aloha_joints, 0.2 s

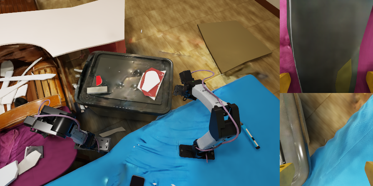R joints 18 95 64 -43 12 28, 341 -237 132, 32 -12 -94, -22 -97 5, 87. L joints 79 90 36 -22 11 36, 81 567 40, 23 20 -95, 67 -75 0, 93. Camera -141 21 1029, 46 3 -89, 8 -100 1
[1.377, 1.566, 0.623, -0.380, 0.186, 0.625, 0.99, 0.309, 1.649, 1.110, -0.752, 0.208, 0.494, 0.92]

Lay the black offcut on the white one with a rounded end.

[1.377, 1.566, 0.623, -0.380, 0.186, 0.626, 1.00, 0.309, 1.620, 1.095, -0.736, 0.171, 0.470, 0.93]
